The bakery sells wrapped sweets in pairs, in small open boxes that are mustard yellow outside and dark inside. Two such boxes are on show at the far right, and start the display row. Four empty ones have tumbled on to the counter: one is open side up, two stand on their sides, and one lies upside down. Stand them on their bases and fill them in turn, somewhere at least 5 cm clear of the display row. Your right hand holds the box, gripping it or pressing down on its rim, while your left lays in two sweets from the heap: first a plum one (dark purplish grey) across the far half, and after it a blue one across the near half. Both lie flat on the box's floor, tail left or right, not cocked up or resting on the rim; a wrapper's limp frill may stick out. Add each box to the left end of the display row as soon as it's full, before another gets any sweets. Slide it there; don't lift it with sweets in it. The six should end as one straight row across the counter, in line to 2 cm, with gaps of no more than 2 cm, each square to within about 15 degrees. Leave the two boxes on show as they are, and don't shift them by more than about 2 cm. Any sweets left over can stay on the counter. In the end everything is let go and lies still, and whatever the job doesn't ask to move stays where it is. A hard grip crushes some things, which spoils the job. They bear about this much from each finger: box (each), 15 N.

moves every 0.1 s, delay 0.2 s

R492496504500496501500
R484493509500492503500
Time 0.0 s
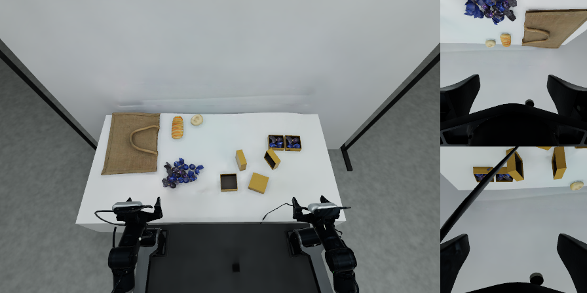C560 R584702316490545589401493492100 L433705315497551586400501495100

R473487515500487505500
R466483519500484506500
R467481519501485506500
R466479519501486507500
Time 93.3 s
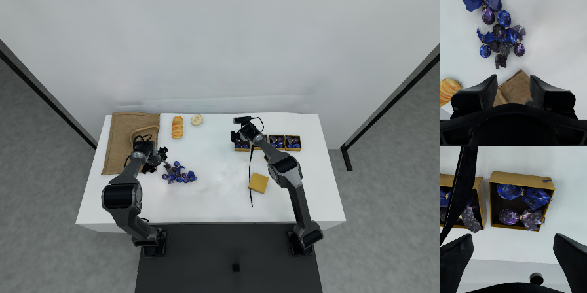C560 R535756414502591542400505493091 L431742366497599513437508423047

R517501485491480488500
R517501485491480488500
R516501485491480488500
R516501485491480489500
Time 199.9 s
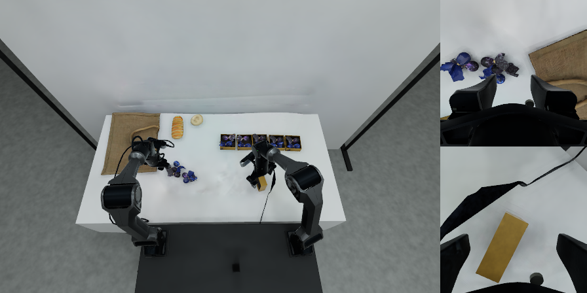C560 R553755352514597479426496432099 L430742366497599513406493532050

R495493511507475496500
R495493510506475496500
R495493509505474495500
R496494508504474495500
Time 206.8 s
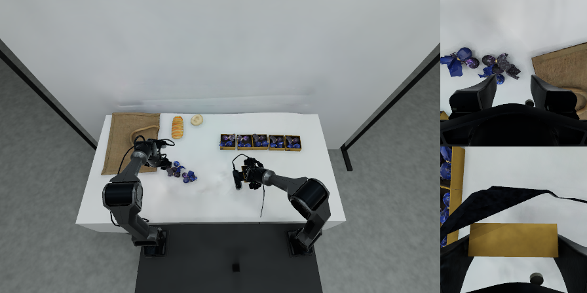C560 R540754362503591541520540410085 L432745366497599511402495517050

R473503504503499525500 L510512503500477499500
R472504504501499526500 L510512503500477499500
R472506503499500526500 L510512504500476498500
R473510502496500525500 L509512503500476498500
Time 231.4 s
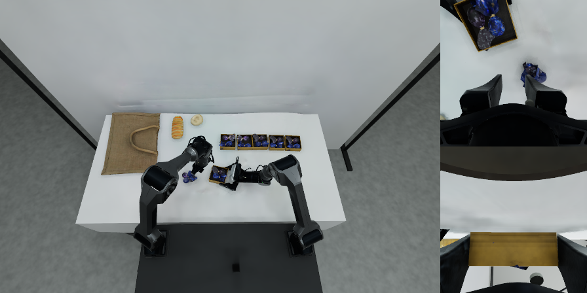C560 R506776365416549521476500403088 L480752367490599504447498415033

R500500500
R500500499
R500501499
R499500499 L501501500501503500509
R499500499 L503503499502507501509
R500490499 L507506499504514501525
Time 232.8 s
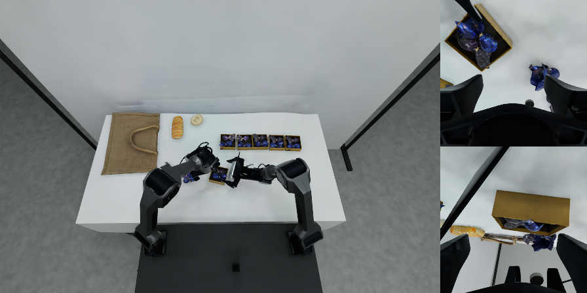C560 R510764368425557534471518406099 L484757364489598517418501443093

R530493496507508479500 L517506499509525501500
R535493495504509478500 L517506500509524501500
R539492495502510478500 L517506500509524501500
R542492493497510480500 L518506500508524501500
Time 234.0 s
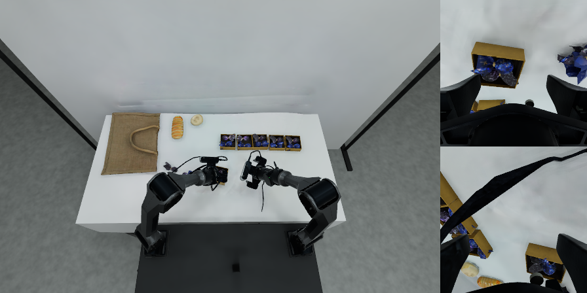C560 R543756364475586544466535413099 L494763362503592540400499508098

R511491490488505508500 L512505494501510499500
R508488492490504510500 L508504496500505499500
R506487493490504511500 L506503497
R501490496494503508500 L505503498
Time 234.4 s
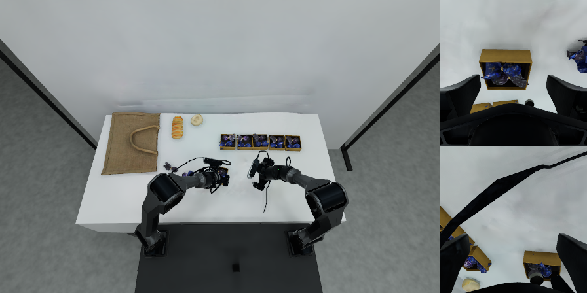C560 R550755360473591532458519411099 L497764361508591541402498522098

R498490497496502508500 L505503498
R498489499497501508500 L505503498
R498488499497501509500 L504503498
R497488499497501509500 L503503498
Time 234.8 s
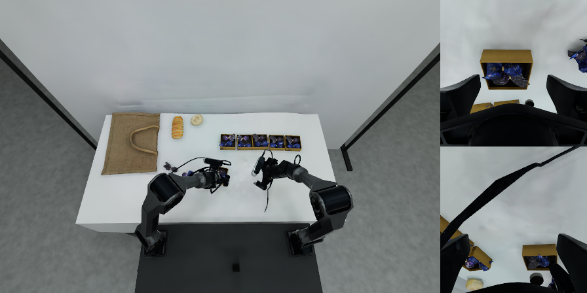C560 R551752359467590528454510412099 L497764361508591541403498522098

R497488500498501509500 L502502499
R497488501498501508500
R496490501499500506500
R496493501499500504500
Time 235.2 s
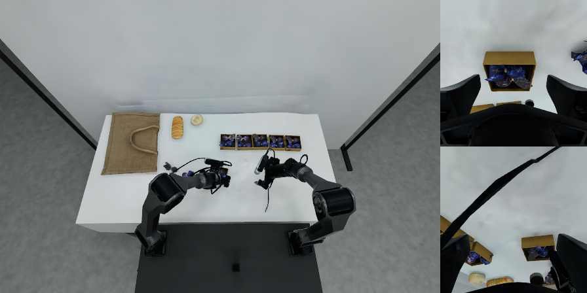C560 R552749358460588526452504412099 L498764360509591541403499524098

R496495501
R497496501
R497496501
R497496501
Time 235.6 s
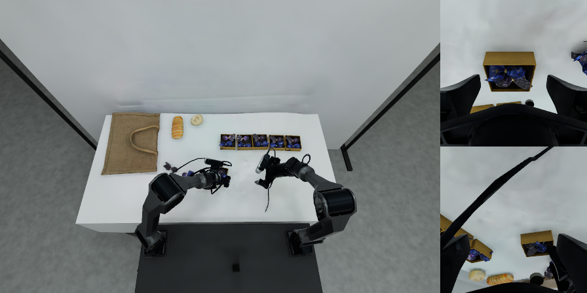C560 R552748358458587525452502413099 L498765360509591541403499524098

R497496501
R498498501
hold
hold
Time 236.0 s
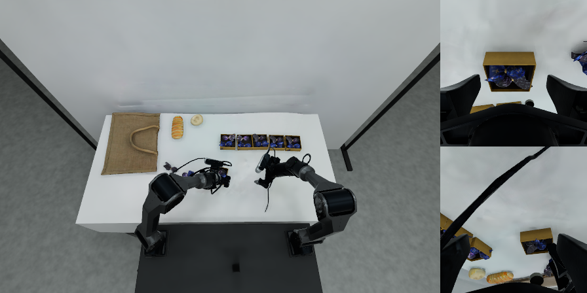C560 R551747358457587525452501413099 L498765360509591541403499524098

hold
hold
L501506500
L502512500501501500500
L502522501
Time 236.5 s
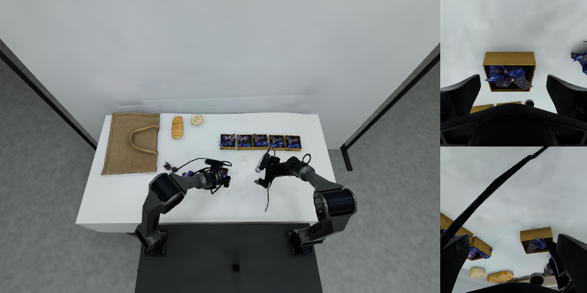C560 R551747359456586525451501413099 L498765360509591541403499524098

L502528502
L500526502
L499519502
L499510502
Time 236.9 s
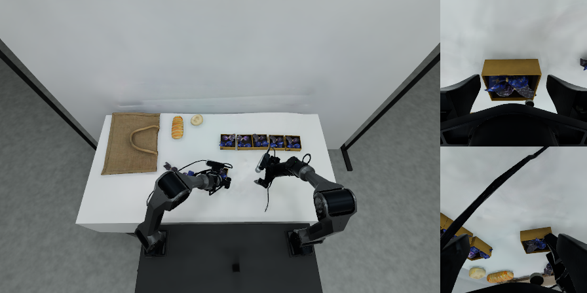C560 R551747359456586525451501413099 L499770361510590542403499525098

L498504502
L498500502500499500484
L498499502500499500484
L498500502500499500492
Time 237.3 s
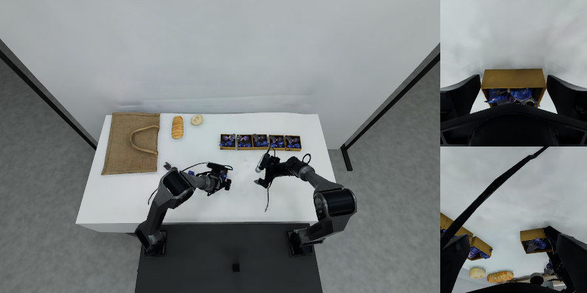C560 R551747359456586525451501413099 L500776360510591541403499526094

L498499502
L498499502
L498500502
L493500510500498500500
L488500517500496500500
L482500527500495500500
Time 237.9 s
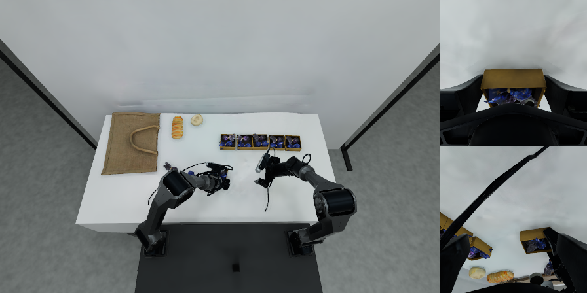C560 R551747359456586525451501413099 L500776360510591541403499526085

L480500533500494500500
L484501527500496500500
L486500528500496500500
L487500531500496500500
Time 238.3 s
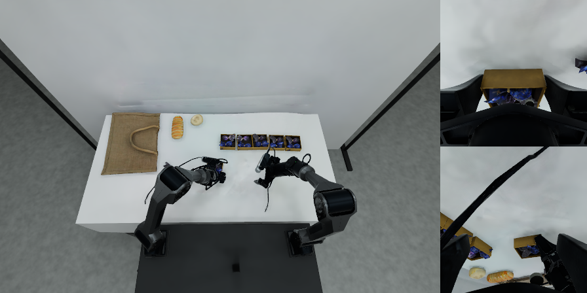C560 R551747359456586525451501413099 L493776369508591542402499519085

L490500528500497500500
L490500531500496500500
L490500535500494501500
L492499530500495501500
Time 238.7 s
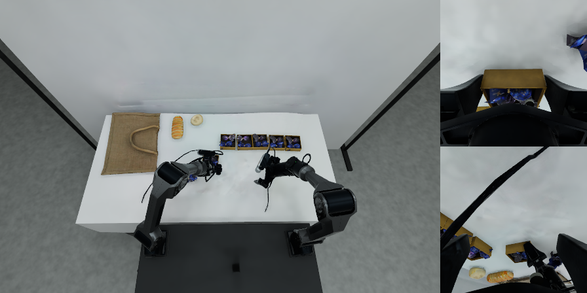C560 R551747359456586525451501413099 L489776379506590542401500514085

L494499532500495501500
L497499535500494501500
L499499531500495501500
L501499528499497501500
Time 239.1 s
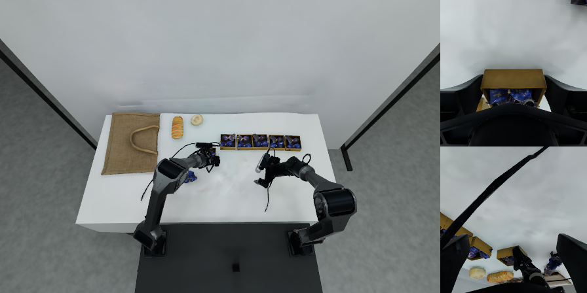C560 R551747359456586525451501413099 L486776389503590543400500508085

L503499525
L505499524500500501500
L504499516
L505499513
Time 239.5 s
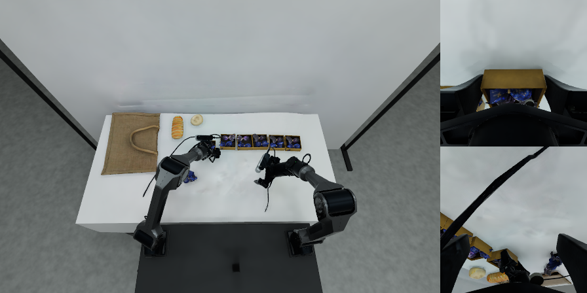C560 R551747359456586525451501413099 L486776400501590543400499503085

L506499511
L506499510
L506499509
L505499508
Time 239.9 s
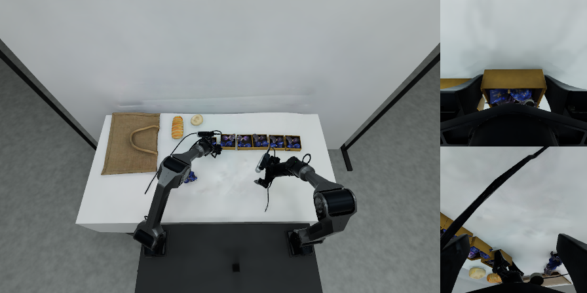C560 R551747359456586525451501413099 L488776406500590543400499503085

L505499507
L505499507
L505499506
L503499504
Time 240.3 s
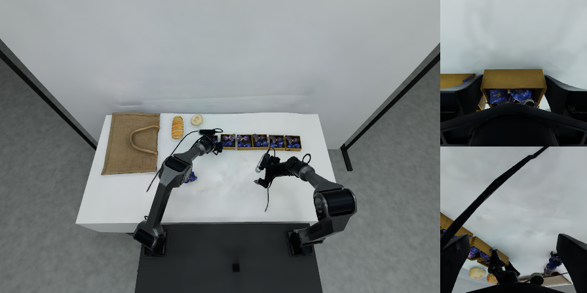C560 R551747359456586525451501413099 L489776409500590543400499503085

L502499502
hold
hold
hold
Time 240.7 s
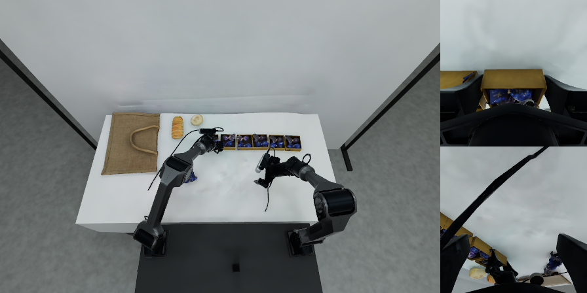C560 R551747359456586525451501413099 L490776410500590543400499502085

L502500498
L502500496
L502500496
L502500496
L502500496500500500504
L502500496
L502500496
L503499496
L503499498
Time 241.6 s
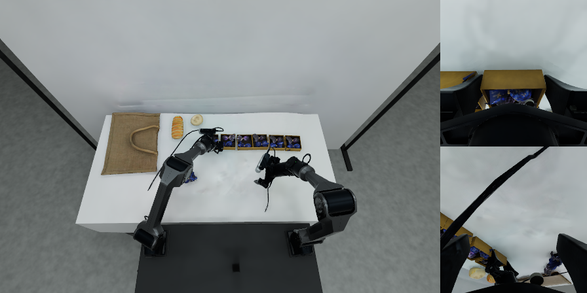C560 R551747359456586525451501413099 L490776410500591542400499502088

L502497500
L501486501
L501476501
L501462501
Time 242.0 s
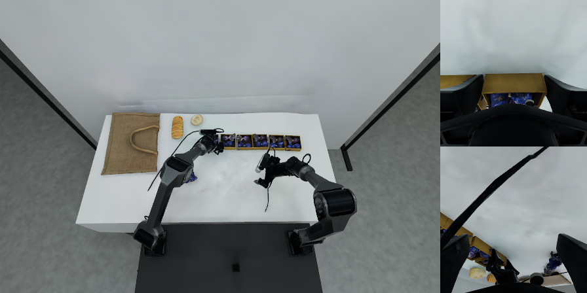C560 R551747359456586525451501413099 L490777409500591542400498502088

L499454499
L500447489
L502442481
L502449470499500499509
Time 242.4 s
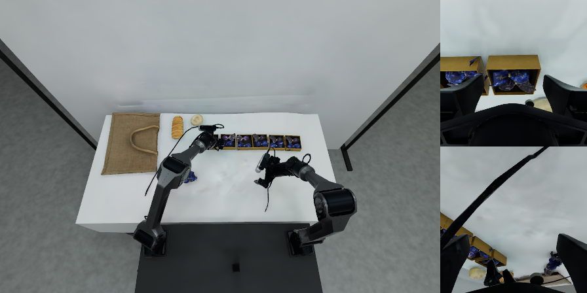C560 R551747359456586525451501413099 L490764409500590543400499502088

L500460462498500500509
L498476466497500501507
L497486473
L497494485
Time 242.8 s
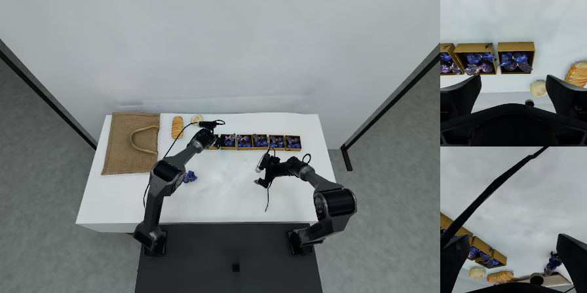C560 R551747359456586525451501413099 L491748402501590545400500503096

L497499492
L498501497
L498501498
L498501498
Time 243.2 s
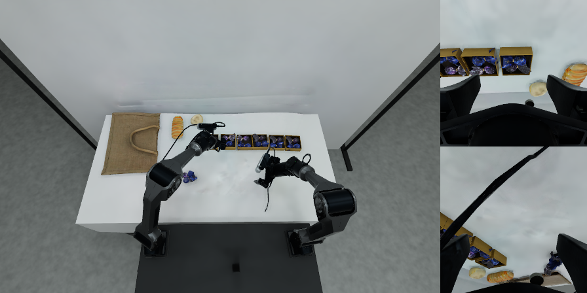C560 R551747359456586525451501413099 L491743396501590543400499503099

L498501498
L498501498
hold
hold
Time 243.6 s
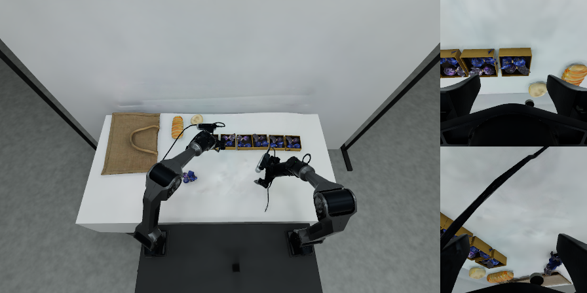C560 R551747359456586525451501413099 L491744396500590543400499503099

hold
hold
L500505508499499500477
L500510517499499500477
L499516529498500500460
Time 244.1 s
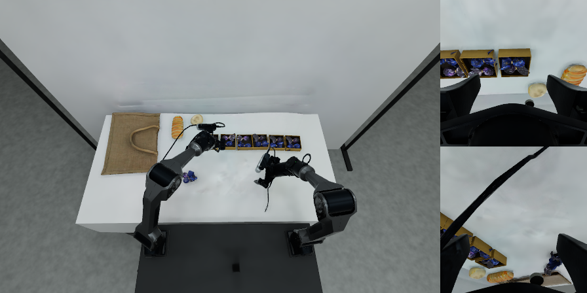C560 R551747359456586525451501413099 L491744395500591542400499503099

L498522536497500500460
L497524536497500500474
L496525535497500501468
L496525534497501501475
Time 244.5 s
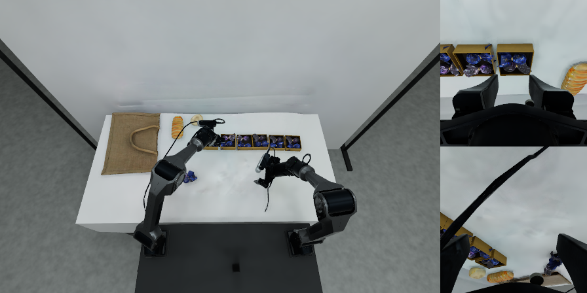C560 R551747359456586525451501413099 L491748404500591541400499501041

L496524531497501501487
L496519523
L496517518498501500494
L497515516499501500494
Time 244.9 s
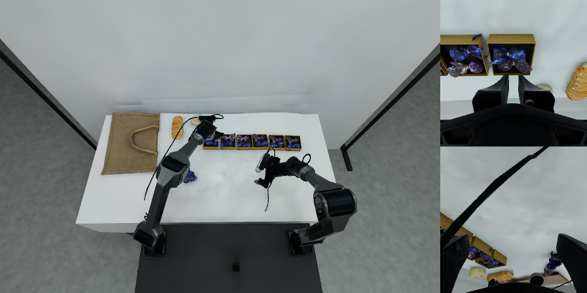C560 R551747359456586525451501413099 L489756414499593538400498501013

L497514515
L496512513499501499500
L496511511
L497509509
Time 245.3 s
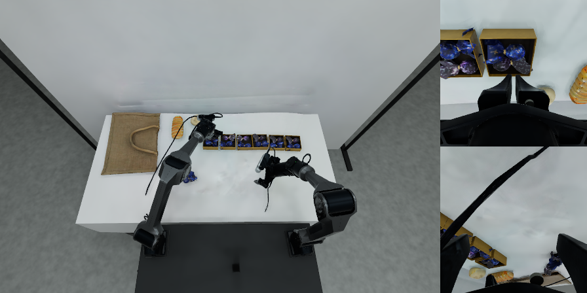C560 R551747359456586525451501413099 L488761419499593536400498501005

L497509509
L498509509499500500500
L498509509
L497507506
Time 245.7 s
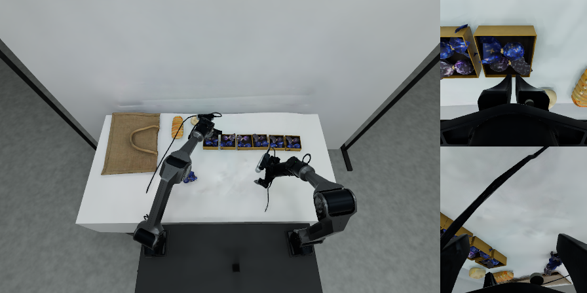C560 R551747359456586525451501413099 L487763421500593536400499502005

L498505504
L498503503
L499502503
L499502503
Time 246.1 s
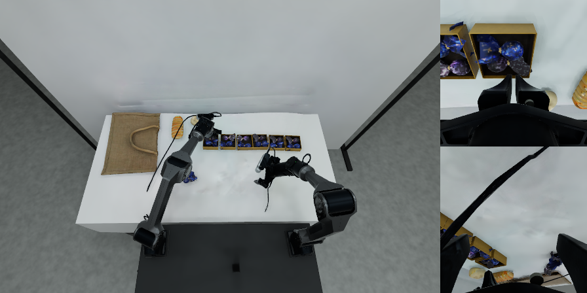C560 R551747359456586525451501413099 L487765422499594535400499501005

L499502503
L499502502
L499502501
hold
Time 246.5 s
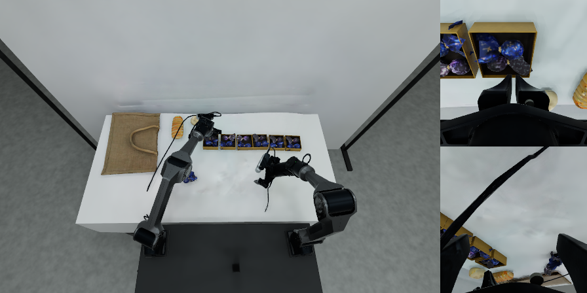C560 R551747359456586525451501413099 L487765423499594535400499501005

hold
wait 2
L501503501
L500506501
L500508500
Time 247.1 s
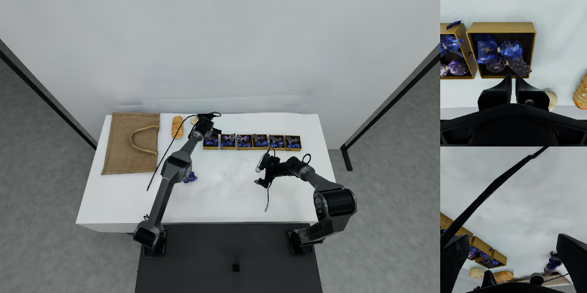C560 R551747359456586525451501413099 L486765423500594535400499501005

L501507501
L501508501
L500510500
L500510501
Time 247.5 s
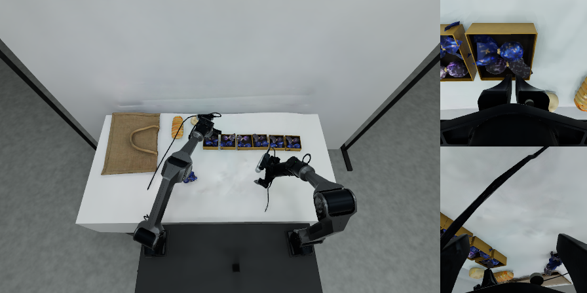C560 R551747359456586525451501413099 L487767423500594535400499502005

L500510501
L500511498
L500512497
L500512497
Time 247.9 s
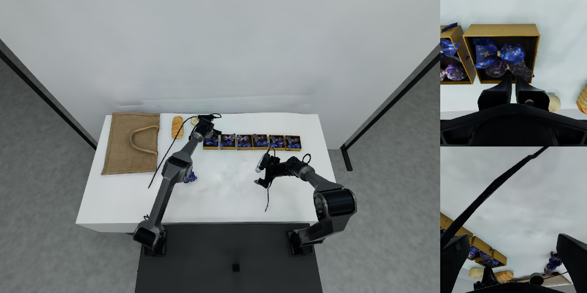C560 R551747359456586525451501413099 L487769424500594535400499502005

L500509495
L499508494
L500505492
L501499493
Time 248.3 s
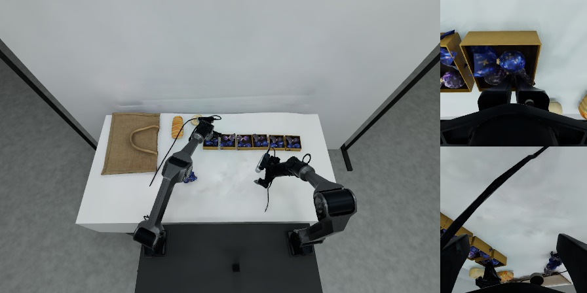C560 R551747359456586525451501413099 L487773422500594534400499502005

L501498494
L502497497
L502496499
L502496500
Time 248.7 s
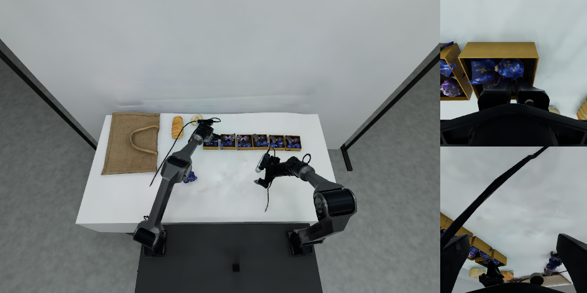C560 R551747359456586525451501413099 L486774420500594533400500501005

L502496500
L502496500
L502497500
L501498500
hold
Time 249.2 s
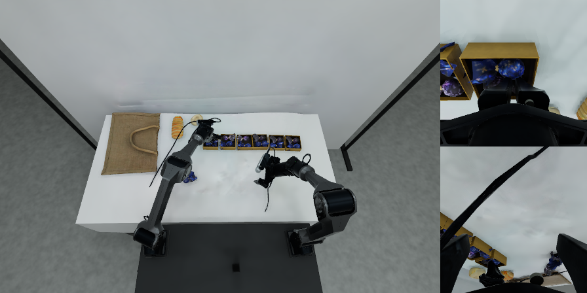C560 R551747359456586525451501413099 L486774420500594534400499502005

hold
L500493502
L500487505
L498471503
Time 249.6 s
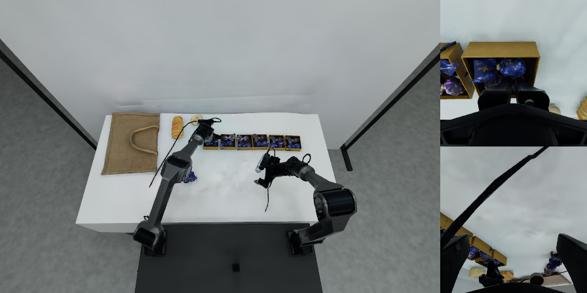C560 R551747359456586525451501413099 L487773420500594534400499502005

L497460500
L486453487499501500525
L477449479499501500525
L468454467499500500537
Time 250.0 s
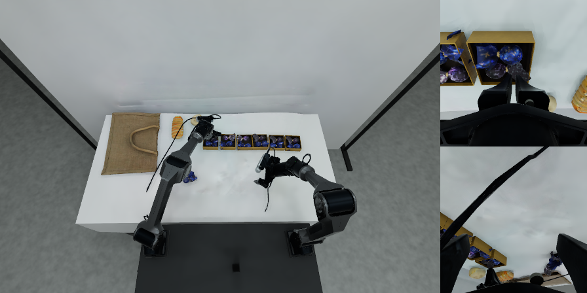C560 R551747359456586525451501413099 L486765420499594535400498502010

L464460461499500500526
L467472461499500499535
L473479464500500499524
L477484468500500499511
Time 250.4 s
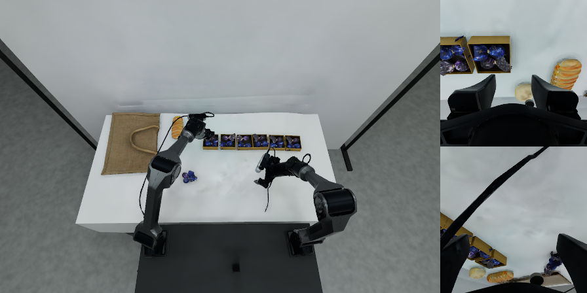C560 R551747359456586525451501413099 L477748409499594534400498502058

L484490478
L486493481500500499517
L487495481500501499517
L488496481499500500509
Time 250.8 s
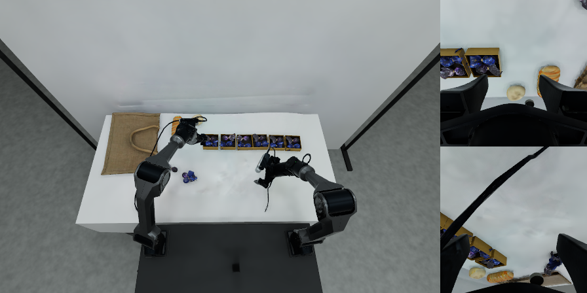C560 R551747359456586525451501413099 L470742399499594535400498502075

L490497484
L491498487
L493499491
L494500493500500499507
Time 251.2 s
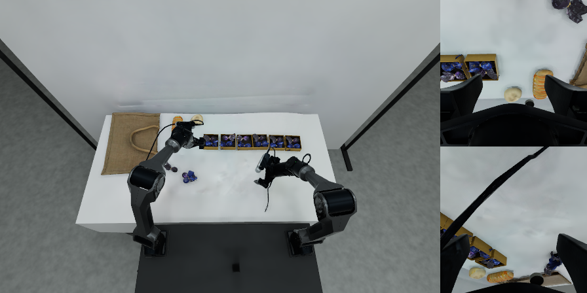C560 R551747359456586525451501413099 L467740392499594534400498502092

L494500493500500499507
L494500493
L494500493
L495500493
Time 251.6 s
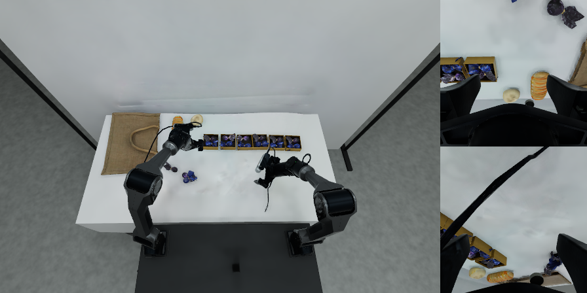C560 R551747359456586525451501413099 L465739389499594535400499502099

L496500495
L498501498
L498501500
L498501500
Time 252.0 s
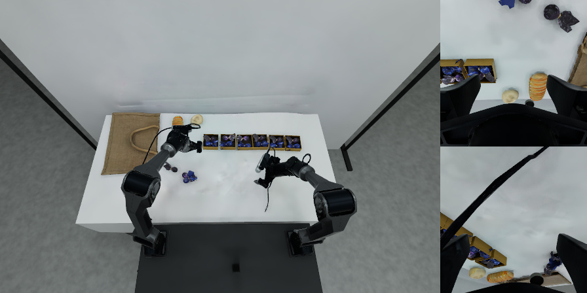C560 R551747359456586525451501413099 L464739387500594535400499502099

L498502500
L499502500
hold
hold
hold
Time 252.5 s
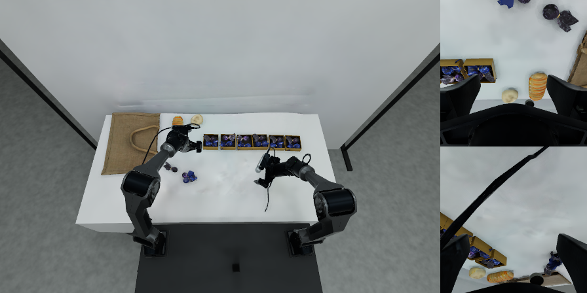C560 R551747359456586525451501413099 L463739387500594535400499502099

hold
hold
hold
hold
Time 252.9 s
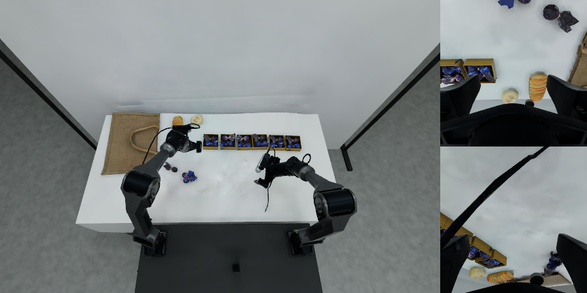C560 R551747359456586525451501413099 L463739387500594535400499502099

hold
hold
hold
hold
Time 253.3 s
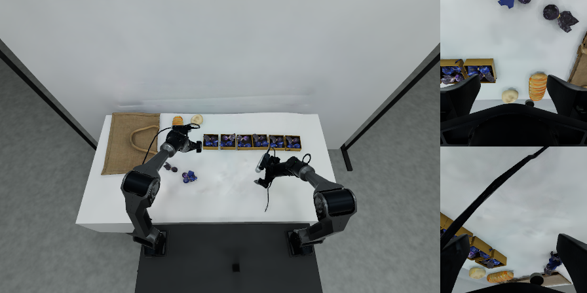C560 R551747359456586525451501413099 L463739387500594535400499502099

hold
hold
hold
hold
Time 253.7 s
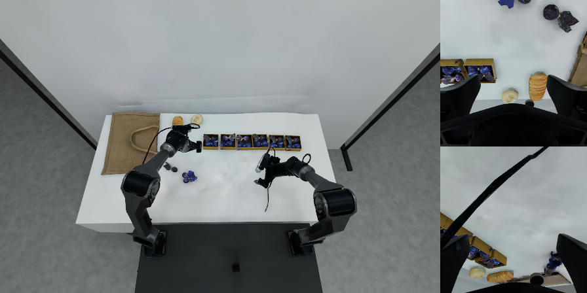C560 R551747359456586525451501413099 L463739387500594535400499502099

done
